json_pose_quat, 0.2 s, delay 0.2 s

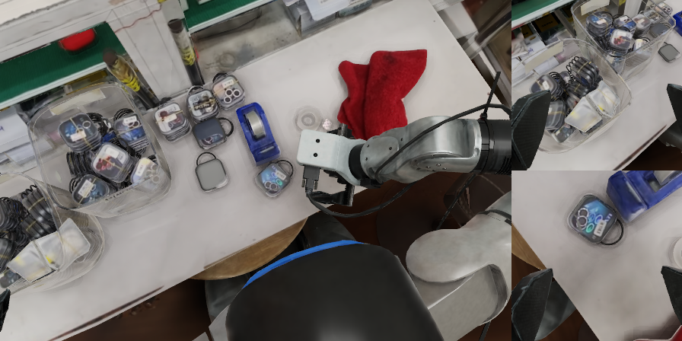R 185 -101 86, 23 42 -87, 86 -52 -2, 80. L 166 349 254, 69 -41 -59, -50 -87 2, 82. Camera 101 30 719, 18 -7 -98, -34 -94 0
{"right": {"position": [0.185, -0.101, 0.086], "rotation": [0.132, -0.844, -0.474, -0.213], "gripper": 0.080}, "left": {"position": [0.166, 0.349, 0.254], "rotation": [0.125, 0.864, -0.224, 0.434], "gripper": 0.082}}

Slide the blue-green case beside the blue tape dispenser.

{"right": {"position": [0.187, -0.102, 0.087], "rotation": [0.129, -0.845, -0.472, -0.214], "gripper": 0.081}, "left": {"position": [0.166, 0.348, 0.255]}}
